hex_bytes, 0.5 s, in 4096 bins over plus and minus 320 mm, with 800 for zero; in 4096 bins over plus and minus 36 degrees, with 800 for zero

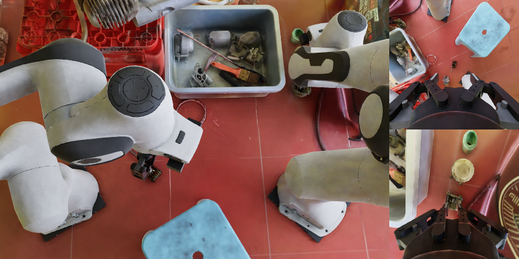R 386 1088 491, -1 100 1, 97 0 24, 22. L -62 762 178, 0 100 1, -39 1 -92, 85. Camera 1185, 2 96 28, 100 -2 0

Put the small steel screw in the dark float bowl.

7FF80168E80480D7F80B6800800800800800800002
